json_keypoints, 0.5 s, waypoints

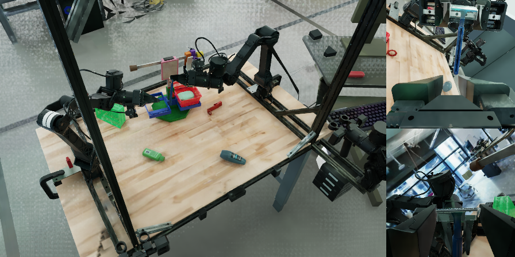R 58 27 295, 56 82 10, 65 -36 -67, 41. L 48 115 223, -52 -84 -13, -64 28 71, 22. Camera -791 462 1036, 57 -36 -74, -53 -85 0
{"right": {"points": [-8.7, -71.9, 283.1, 38.2, 38.0, 315.6, 78.2, 16.0, 275.0]}, "left": {"points": [111.0, 215.6, 239.1, 34.9, 120.5, 238.0, 61.5, 108.7, 208.2]}}

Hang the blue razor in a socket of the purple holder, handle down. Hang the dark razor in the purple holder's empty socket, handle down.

{"right": {"points": [1.8, -135.9, 447.4, 90.9, -54.9, 449.4, 102.3, -69.8, 442.3]}, "left": {"points": [115.7, 259.8, 214.3, 72.3, 146.3, 205.9, 84.7, 152.4, 165.9]}}
